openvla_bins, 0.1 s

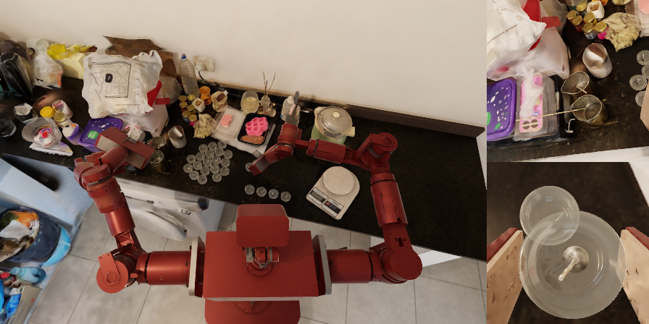R 62 8 1211, -29 16 94, 71 -62 33, 41. L -339 -80 887, 0 -38 92, 86 47 20, 74. Camera 1137, -1 -48 -88

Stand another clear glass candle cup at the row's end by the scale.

143 139 122 128 125 123 106 128 128 128 128 128 128 255
